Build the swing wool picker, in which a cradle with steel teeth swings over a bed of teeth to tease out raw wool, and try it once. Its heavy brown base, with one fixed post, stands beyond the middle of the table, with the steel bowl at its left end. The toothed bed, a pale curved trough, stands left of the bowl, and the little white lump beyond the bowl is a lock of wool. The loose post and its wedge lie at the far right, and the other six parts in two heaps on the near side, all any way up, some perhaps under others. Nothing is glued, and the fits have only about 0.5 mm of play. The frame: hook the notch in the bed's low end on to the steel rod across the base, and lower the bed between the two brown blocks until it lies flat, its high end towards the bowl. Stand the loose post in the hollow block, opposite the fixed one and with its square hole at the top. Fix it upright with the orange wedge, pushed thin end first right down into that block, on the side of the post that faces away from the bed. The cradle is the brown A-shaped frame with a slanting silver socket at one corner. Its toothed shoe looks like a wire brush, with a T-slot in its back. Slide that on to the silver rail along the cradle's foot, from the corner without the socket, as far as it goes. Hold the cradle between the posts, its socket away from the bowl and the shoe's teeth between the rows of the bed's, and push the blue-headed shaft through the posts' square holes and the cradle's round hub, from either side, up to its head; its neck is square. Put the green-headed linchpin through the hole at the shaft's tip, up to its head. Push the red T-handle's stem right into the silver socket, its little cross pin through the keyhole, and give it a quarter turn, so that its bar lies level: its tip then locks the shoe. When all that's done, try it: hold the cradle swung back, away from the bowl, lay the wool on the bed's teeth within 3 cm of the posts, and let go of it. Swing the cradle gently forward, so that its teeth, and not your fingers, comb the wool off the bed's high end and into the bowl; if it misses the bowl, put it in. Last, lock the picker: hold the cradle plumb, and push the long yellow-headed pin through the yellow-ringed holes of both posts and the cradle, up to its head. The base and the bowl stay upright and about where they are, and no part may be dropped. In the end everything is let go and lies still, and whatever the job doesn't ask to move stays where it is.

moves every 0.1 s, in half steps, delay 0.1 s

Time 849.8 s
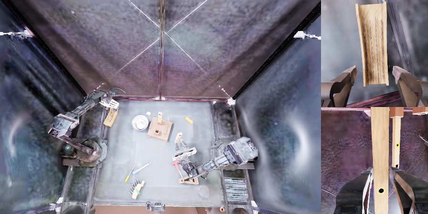C565 R533748309469522592405499468022 L414772367501600500406501535063

hold
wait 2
L500504498500492500500
L502506496502484498500
L502516494500488500500
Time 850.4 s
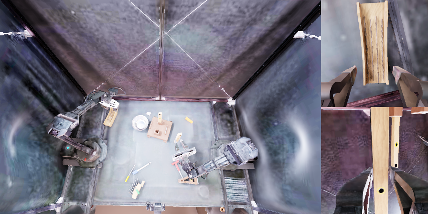C565 R532748309468522592405499468022 L414772368502600502404501530063

L499526490
L497532490
L495534490
L495530490
